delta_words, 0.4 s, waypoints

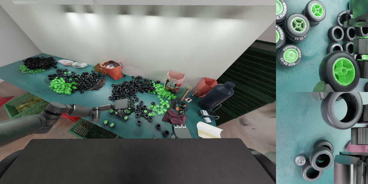R 313 725 161, 0 100 0, -57 0 -82, 39, tips -58 -65 137, -70 -117 137, -41 -124 129, -6 -90 64. L -84 681 345, 17 96 -23, 79 1 61, 37, tips -57 86 126, -64 134 124, -37 150 126, -11 105 32. Base. Camera 829, 0 75 66, 100 0 0

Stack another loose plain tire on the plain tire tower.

R right 0 close 4t500500500i500500500m500499500 L right 19 up 47 away 8 tipnear 19 ccw 13 tipright 13 close 1t500500500i500500500m500500500r500500500 B500500500
